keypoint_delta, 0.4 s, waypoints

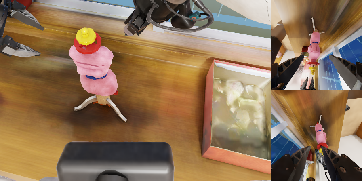R -13 418 406, -43 87 24, -50 -1 -86, 37. L -256 496 430, 68 73 7, -10 -1 100, 82. Camera 854, -1 87 49, 100 1 0

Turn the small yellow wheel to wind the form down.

done
